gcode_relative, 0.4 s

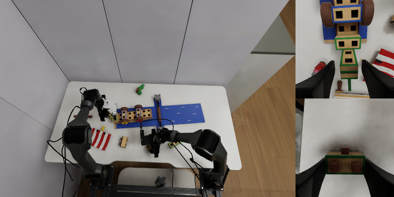R 170 30 27, -2 26 -96, 99 12 1, 63. L 345 301 130, 2 -14 -99, -99 -10 -1, 48. Camera -82 42 1089, 48 1 -88, 2 -100 0

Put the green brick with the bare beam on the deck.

T1 G91 G1 X32.5 Y-24.6 Z71.6 A3.3 B-1.5 C-9.4 S49.4
T2 G91 G1 X11.1 Y-87.5 Z34.9 A-5.1 B-13.4 C5.1 S55.7
